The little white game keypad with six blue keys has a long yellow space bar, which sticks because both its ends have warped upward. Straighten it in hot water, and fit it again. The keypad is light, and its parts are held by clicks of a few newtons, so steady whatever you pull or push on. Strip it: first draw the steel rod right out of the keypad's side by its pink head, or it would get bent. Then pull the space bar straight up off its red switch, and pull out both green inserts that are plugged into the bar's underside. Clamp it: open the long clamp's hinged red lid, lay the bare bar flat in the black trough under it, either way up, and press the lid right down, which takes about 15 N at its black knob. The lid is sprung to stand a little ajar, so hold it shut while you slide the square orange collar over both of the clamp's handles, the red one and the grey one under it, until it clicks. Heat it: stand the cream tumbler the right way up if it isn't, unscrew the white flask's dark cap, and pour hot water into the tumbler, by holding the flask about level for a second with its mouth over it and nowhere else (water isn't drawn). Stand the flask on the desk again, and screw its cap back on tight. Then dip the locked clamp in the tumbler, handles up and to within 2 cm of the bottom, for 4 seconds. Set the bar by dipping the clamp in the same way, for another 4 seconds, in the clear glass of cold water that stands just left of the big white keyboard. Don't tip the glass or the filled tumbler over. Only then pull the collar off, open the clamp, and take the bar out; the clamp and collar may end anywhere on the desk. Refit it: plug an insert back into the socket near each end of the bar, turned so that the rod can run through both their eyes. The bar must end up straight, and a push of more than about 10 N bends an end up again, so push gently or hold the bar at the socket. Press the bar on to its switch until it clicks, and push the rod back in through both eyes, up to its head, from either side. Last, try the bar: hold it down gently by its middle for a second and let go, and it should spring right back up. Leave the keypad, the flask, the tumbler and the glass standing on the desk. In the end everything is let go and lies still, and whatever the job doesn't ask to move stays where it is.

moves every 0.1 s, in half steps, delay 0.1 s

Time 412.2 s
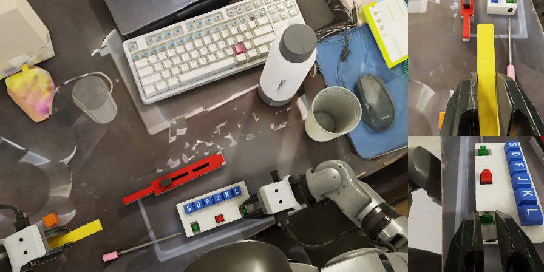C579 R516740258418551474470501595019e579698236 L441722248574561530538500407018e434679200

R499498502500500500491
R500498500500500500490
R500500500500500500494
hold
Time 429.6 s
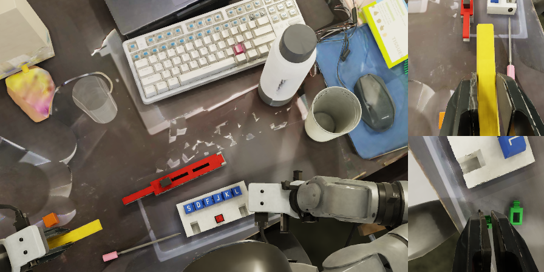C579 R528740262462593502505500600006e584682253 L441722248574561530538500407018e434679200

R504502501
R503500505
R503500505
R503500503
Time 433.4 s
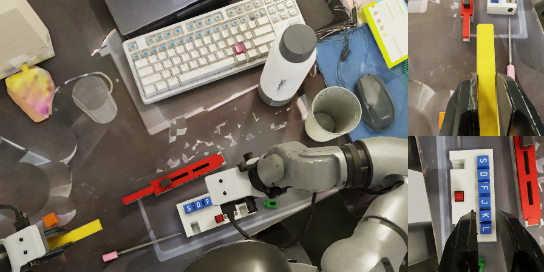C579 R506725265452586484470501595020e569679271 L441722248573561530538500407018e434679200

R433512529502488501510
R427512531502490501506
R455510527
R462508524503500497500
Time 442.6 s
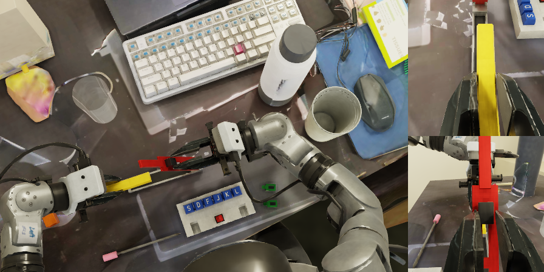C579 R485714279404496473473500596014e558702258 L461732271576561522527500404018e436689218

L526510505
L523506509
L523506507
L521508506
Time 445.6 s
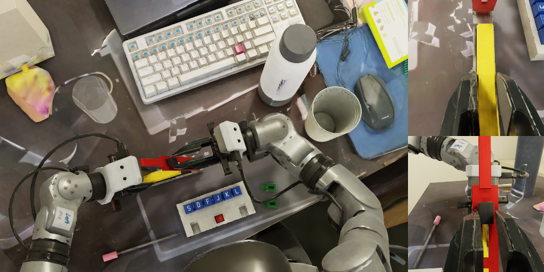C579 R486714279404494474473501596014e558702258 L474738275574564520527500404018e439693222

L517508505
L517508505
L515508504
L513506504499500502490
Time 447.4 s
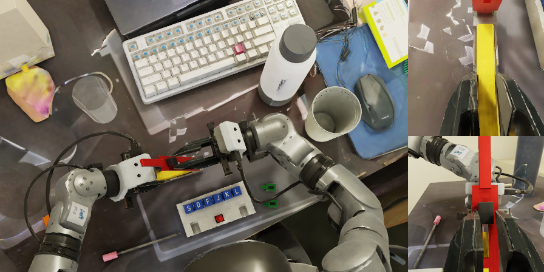C579 R486714279404494473473501596014e558702258 L479742276573566520527500404018e441695224

L504504501502500494490
L504504501502500492490
L502504501503500490490
L502504499500498492490
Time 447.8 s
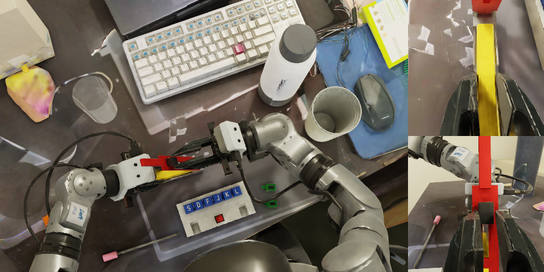C579 R486714279404495474474502596014e558702258 L479743277574564520526501403018e441695224

L502504499
L502504499
L502504499
L502504499
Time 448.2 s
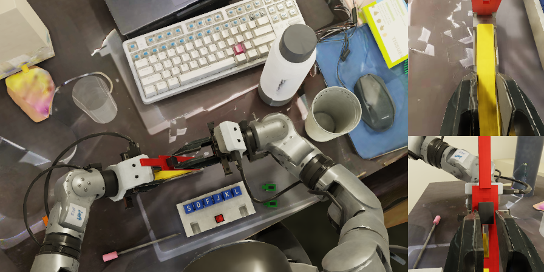C579 R486714279404495474474502596014e558702258 L479743277576562521526501403018e442696224

L502504499
L502504499
L502504499
L502504499499498498514
L502504499499498498508
L502504499
hold
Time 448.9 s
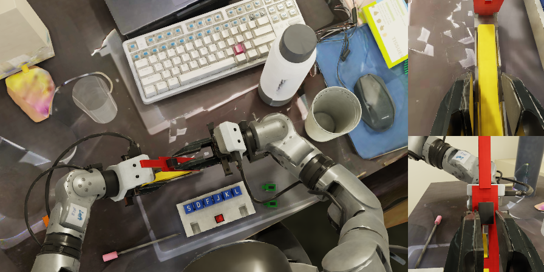C579 R486714278404495473473502596014e558702258 L479743277576562521526501403026e442696224

hold
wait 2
L499478498
L497456497
L454442487
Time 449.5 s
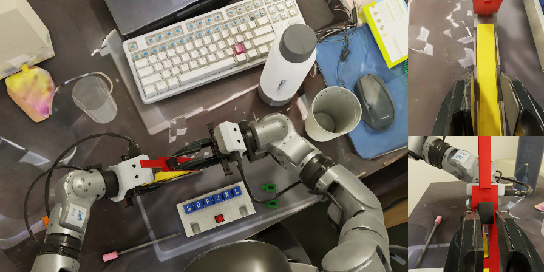C579 R486714278404495473473502596014e558702258 L479742276576562521526501404025e441695223

L413442477500496500500
L395452474502472499520
L402460478507450496520
L423466484510434495511
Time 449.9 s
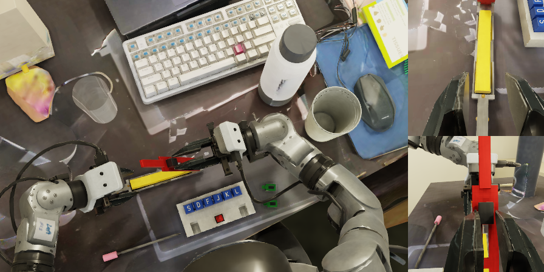C579 R486714278404495473473502596014e558702258 L465735271573563527536499407039e436688216

L436466498516428496500
L441468502516426496500e500460427
L439470503515424498500e506464435
L434468504515424500500
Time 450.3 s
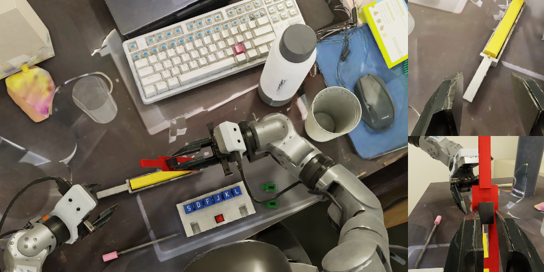C579 R486714278404495473473502596014e558702258 L454733266555560558572500431044e434680201

L432466505514424502500
L435470500515424500500
L437474496515424500500
L439484489513428499500
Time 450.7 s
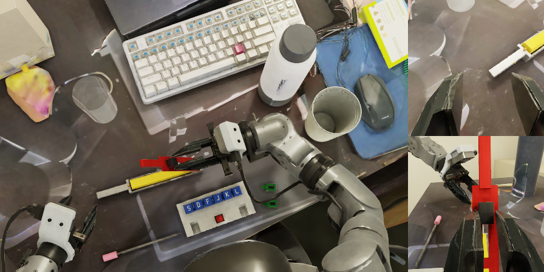C579 R486714278404495473473502596014e558702258 L443731264522558579596503471044e436675192

L445492480511430499500
L451506469508434500500e534532454
L457514463506436500500e540540455
L457522454504438501500
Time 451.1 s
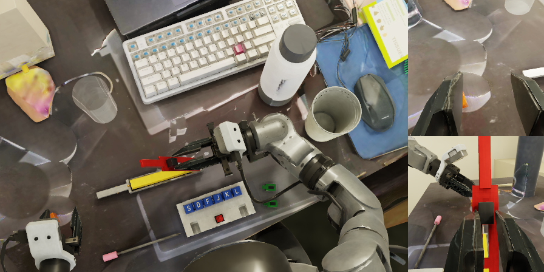C579 R486714278404495473473502596014e558702258 L434731260486552584599501515044e440677185

L461526449501440502500
L479520465499462502500
L495512480498486501500
L504502495
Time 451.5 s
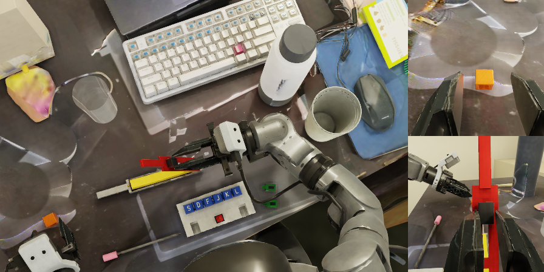C579 R486714278404495473473502596014e558702258 L427734254460550577589500546044e447684180

L506502495
L506502495
L506502495
L506502495
L504502495
L504502495
L504504495
L504504495
L504504495
L504504495
L504504495
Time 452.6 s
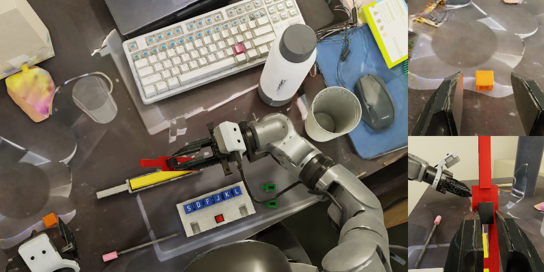C579 R486714278404495473473502596014e558702258 L427734254460550577589501546044e447684180

L504504495
L504504495
L504504495
L504502495
L504504495
hold
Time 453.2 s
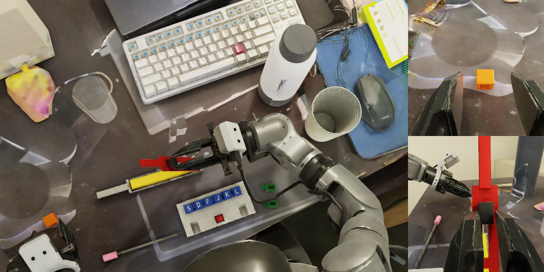C579 R486714278404495473473502596014e558702258 L427734254460550577589501545044e447684180

hold
hold
L497514510
L493526519
L491534518498502499500
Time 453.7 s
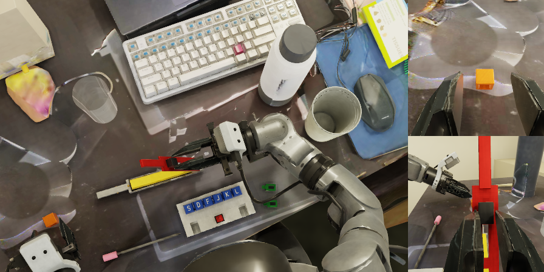C579 R486714278404495473473502596014e558702258 L427735255460549577589502545044e446685180

L496538505494502498500
L498534499
L500528500
L500520500
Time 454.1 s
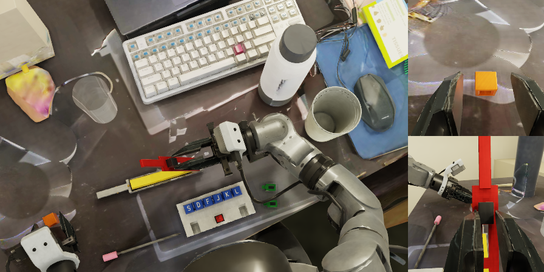C579 R486714278404495473473502596014e558702258 L426740257461550577589502545044e447689183

L500518500
L502518499
L502518499
L502516499
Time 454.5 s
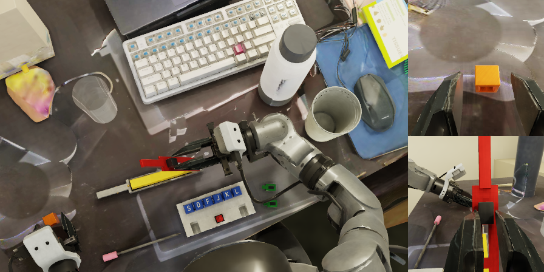C579 R486714278404495473473502596014e558702258 L426743257461551576590502545044e447691184

L500510500
L500506500
L502502501500502500466
L502500501500502500466
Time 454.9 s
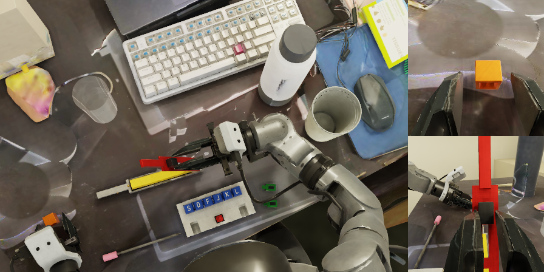C579 R486714278404495473473502596014e558702258 L426744257461551576590502544038e448692184

L502500501501500498479
L502500501501500498489
L502500501501500498489
L502500501500500500489
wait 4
L504472501501504498490
L506446502501506498490
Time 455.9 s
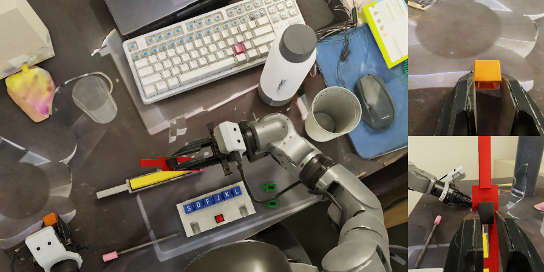C579 R486714278404495473473502596014e558702258 L427744257462551577590502543022e448691184

L514444508502524499490
L525460514504540499490
R488504497503500488490 L531476515504552499490
R479508494507498475490 L530482513502554501490
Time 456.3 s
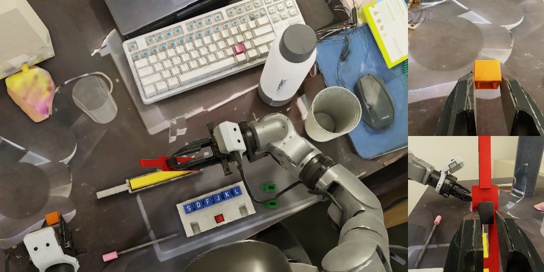C579 R486714279404495474473502596014e558702258 L430737258476552582596501527022e444685183

R472514490510496465490 L529488508501556502490
R470516489510496465490 L531488509501556502490e488492511
R472518488510498465490 L531490507502556501490
R474520488510498465490 L531490507501556502490
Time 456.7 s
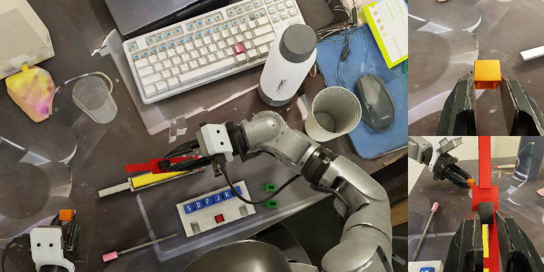C579 R482717278405515473473501596014e560699261 L437735259506551586600500493022e441682185

R476524489511496463490 L532494505501556502490
R476526491511496463490 L537498502499556502490
R479528492511498463490 L542504500498556501490
R481530493510498465490 L544506498498556501490
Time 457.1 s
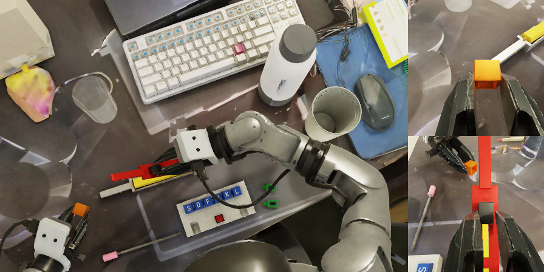C579 R477721276411537473471501596014e558696266 L444734261535549579591501459022e439683189

R481532493510498465490 L547508497498556501490
R483532493512498466490 L547510497498556501490
R499528498511494468490 L549512495496556499490
R514524502511488470490 L549512495496554499490
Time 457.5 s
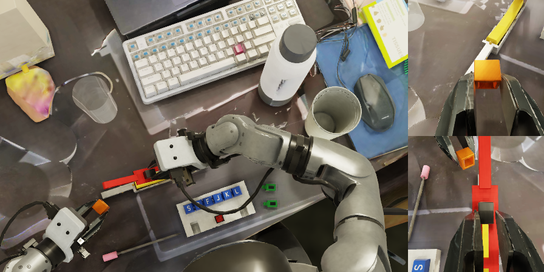C579 R475726275421556474470501595014e553693270 L453734262561550562571502429022e438687196

R525524507510486472490 L537520494496544499490
R528526512512486472490 L527528493498534501490
R532528513514486473490 L512532495498516501490
R532528513514486475490 L501532496498506501490
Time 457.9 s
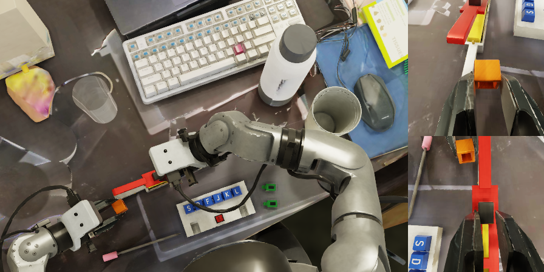C579 R478731275435570472461501592014e550689273 L461738261575550544550501413022e438692203

R533528514514486475490 L496520501
R533528516514486475490 L495508503
R527528514511490482490 L494498505
R518528511507496491490 L496494505
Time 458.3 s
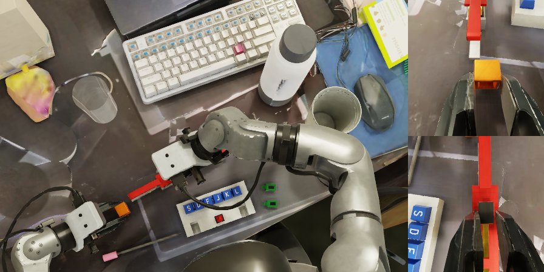C579 R484736276448580471453501588014e549687275 L461741260576551541548500412022e440694204

R512528510 L496496505
R516536511502504494490 L496496505e504506499
R518540509502504494490 L496496505
R521542508502506494490e504522485 L494494507
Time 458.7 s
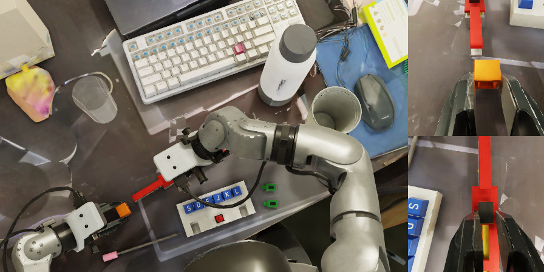C579 R484737276448580470449499586014e549687274 L461742260576551541547500412022e440695204

R520536510502506492490e504520487 L493492509
R518532511503508490490 L493494509
R519528512503508490490 L494494507
R519526512503510490490 L494494507
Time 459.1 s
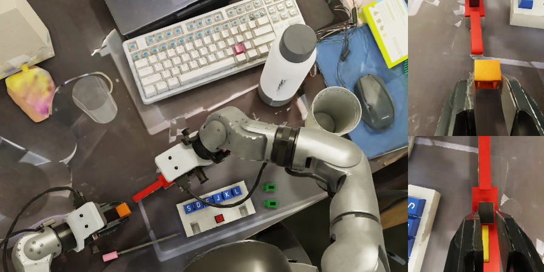C579 R484739276447579470448498585014e549689273 L461742260576551541547500412022e440695204

R519526512501510490490 L493492509
R519526512501510490490 L493494509
R519526512501510490490 L495494509
R519526512501510490490 L495494509
R519526512501510490490 L493494509
R520526510501510490490 L493492509
R519526512501510490490 L493492509
R520526510501510490490 L495492509
R520526510501510490490 L495492509
R519526512501510490490 L493494509
R520526510501510490490 L493494509
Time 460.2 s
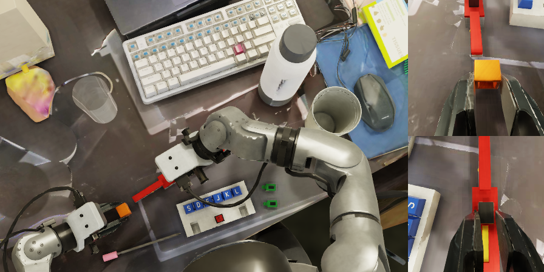C579 R484739276447579470448498585014e549689273 L461742260576551541547500412022e440695204

R520526510501510490490 L493494509
R520526510501510490490 L495492509
R520526510501510490490 L495492509
R520526510501510490490 L493492509
R520526510501510488490 L493494509
R520526510501510490490 L493494509
R520526510501510490490 L493494509
R519524512501510490490 L493494509
R519526512501510490490 L493492509
R520526510501510490490 L493492509
R520526510501510490490 L495492509
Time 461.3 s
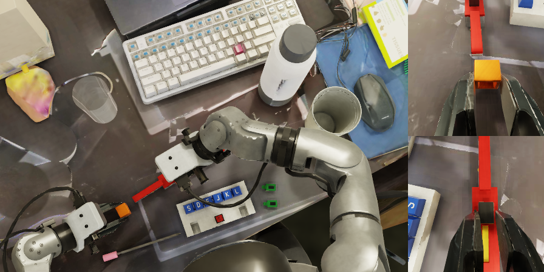C579 R484739276447579470448498585014e549689273 L461742260576551541547500412022e440695204

R519526512501510490490 L495492509
R520526510501510490490 L493492509
R519526512501510490490 L493494509
R520526510501510490490 L493494509
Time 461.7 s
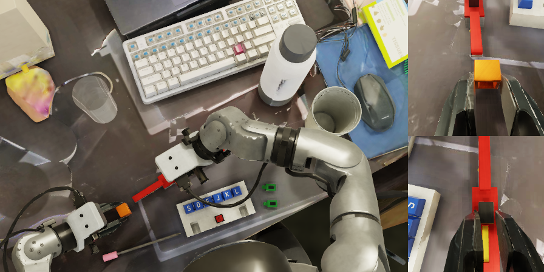C579 R484739276447579470448498585014e549689273 L461742260576551541547500412022e440695204

R520526510501510490490 L493494509
R519526512501510490490 L493492509
R519526512501510490490 L493492509
R520526510501510490490 L493492509
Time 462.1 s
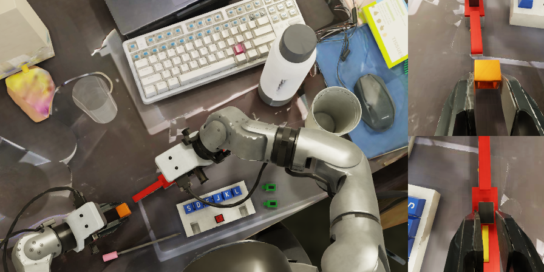C579 R484739276447579470448498585014e549689273 L461742260576551541547500412022e440695204

R520526510501510490490 L493494509
R519526512501510490490 L493492509
R520526510501510490490 L496494507
R520526510501510488490 L496494507
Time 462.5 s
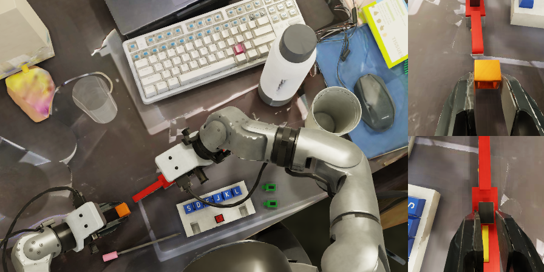C579 R484739276447579470448498585014e549689273 L461742260576551541548500412022e440695204

R519526512501510490490 L496494507
R520526510501510490490 L496494507
R519526512501510490490 L496494507
R519526512501510490490 L496494507
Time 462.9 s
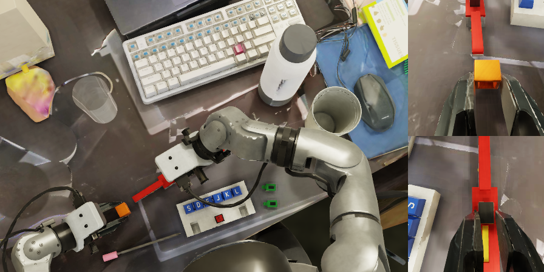C579 R484739276447579470448498585014e549689273 L461742260576551541548500412022e440695204

R519526512501510490490 L496494505
R519526512501510490490 L497496503
R520526510501510490490
R520526510501510488490
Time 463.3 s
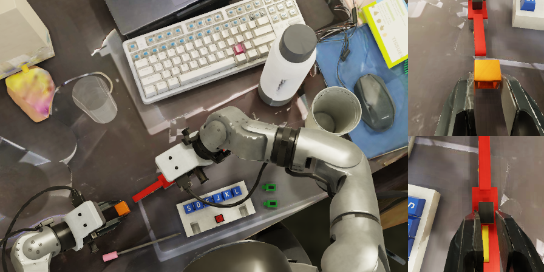C579 R484739276447579470448498585014e549689273 L461741261576550542548500412022e440695204

R519526512501510488490
R519526512501510490490 L501504504500498500490
R519526512501510490490 L504508507500496500490
R519524512501510490490 L508510509500494500490
R519526512501510490490 L512514508500494500490
R519526512501510490490 L512512503
R520526510501510490490 L509510498
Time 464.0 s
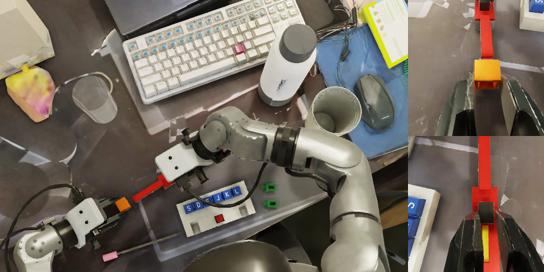C579 R484739276447579469448498585014e549689273 L461742263574550545551501414022e441696204

R520526510501510488490 L506508495
R519526512501510488490 L506506495
R519526512501510490490 L506506495
R519524512501510490490 L506506495
R519524512503510490490 L506506495
R519526512503510490490 L506506495
R519526512501510490490 L506506495
R519526512501510490490 L506506495
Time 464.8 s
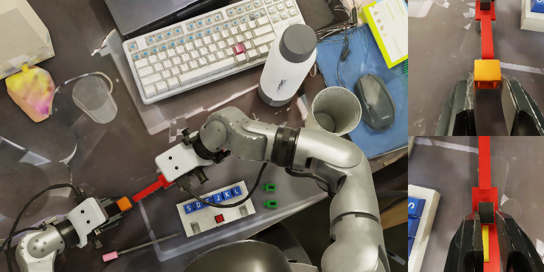C579 R484739276447579470448498585014e549689273 L462742263574550545552501414022e441696204

R519526512501510488490 L505504497
R519526512501510488490 L503504497
R519526512501510488490
R519524512501510490490
R519524512501510490490 L506500502
R519526512501510490490 L509500505
R519526512501510488490 L511500505
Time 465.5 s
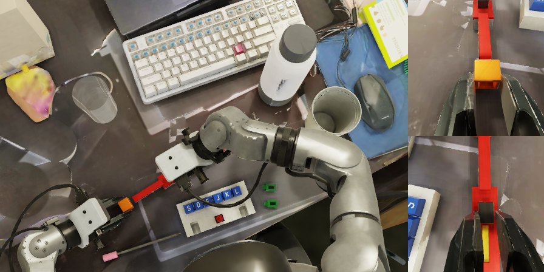C579 R484739276447579470448498585014e549689273 L462743263574550545551501414022e441696204

R519526512501510488490 L513500506
R519526512501510490490 L512500508
R519526512501510490490 L512500508
R519524512501510490490 L514500508
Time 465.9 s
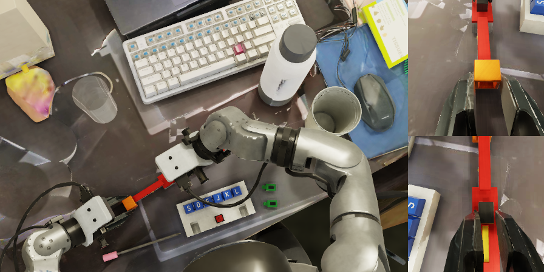C579 R484739276447579469448498585014e549689273 L464743264574550545552500414022e441697205

R519524512501510490490 L516498509
R519526512501510488490 L516498509
R520526510501510488490 L516498509
R520526510501510490490 L516498509
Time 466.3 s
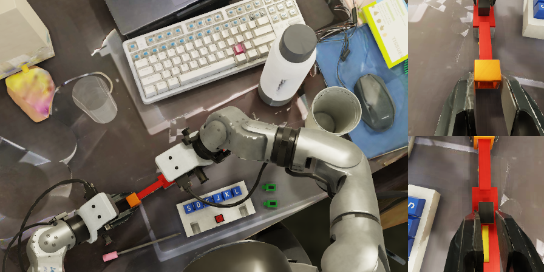C579 R484739276447579469448498585014e549689273 L466743265574550545552501415022e441697205

R519524512501510490490 L516498509
R519524512503510490490 L516498509
R519526512501510488490 L516498509
R519526512501510490490 L516498509
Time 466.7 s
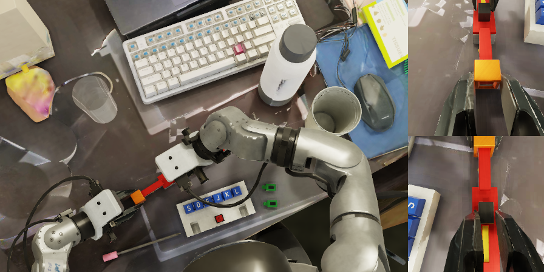C579 R484739276447579470448498585014e549689273 L468743266574550545552501415022e442697205

R519526512501510490490 L516498509
R519524512501510490490 L516498509
R519524512501510488490 L516498509
R519526512501510488490 L516498509
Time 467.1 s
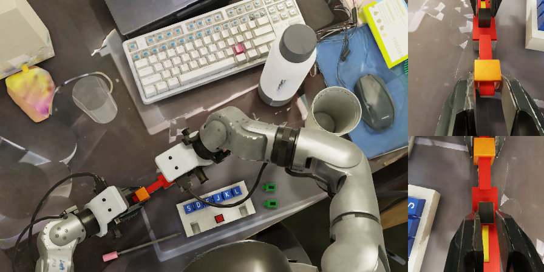C579 R484739276447579470448498585014e549689273 L470743268574550545552501415022e442698206

R519526512501510490490 L518498509
R519524512501510490490 L517498507
R519524512501510490490 L517498507
R519526512501510490490 L518498509
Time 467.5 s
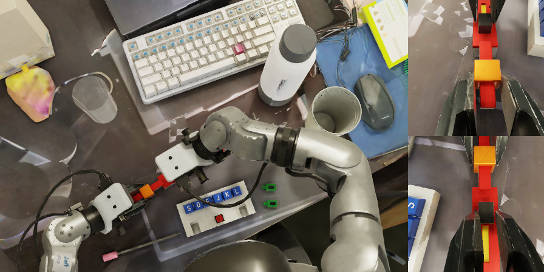C579 R484739276447579470448498585014e549689273 L472743269574550545552501415022e442699207

R519526512501510490490 L518498509
R520526510501510490490 L518498509
R520526510501510488490 L518498509
R519526512501510488490 L516498509
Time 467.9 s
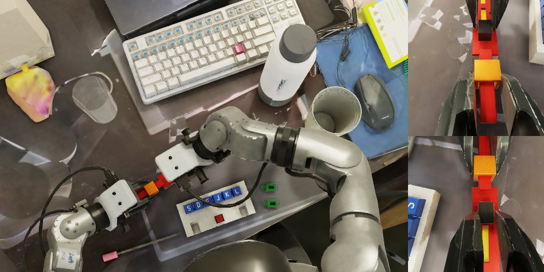C579 R484739276447579469448498585014e549689273 L475743270574550545552501414022e443699208

R519526512501510490490 L517498507
R519524512503510490490 L518498509
R519524512503510490490 L518498509
R519524512501510490490 L513498506
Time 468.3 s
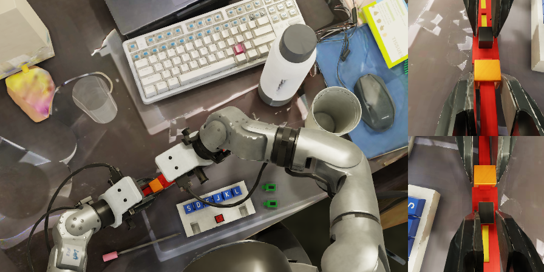C579 R484739276447579470448498585014e549689273 L476743271574551545552501415022e443700208

R519526512501510490490 L512498503
R520526510501508490490 L500500500500500500490
R518526509501508490490
R518524509501510490490
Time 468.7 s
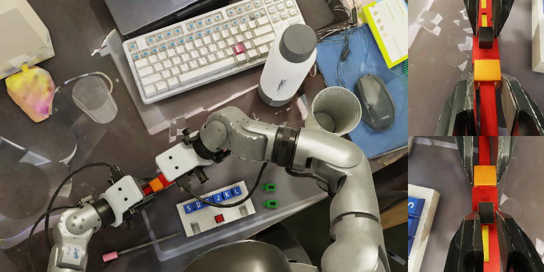C579 R484739276446579470448498586014e549689273 L477743272573551545552500415022e443700209

R520524510501510488490
R512508510501510488490 L502500501500500500517
R504490509501508490490 L502500501500500500517
R504488509501508490517 L500500500500500500512
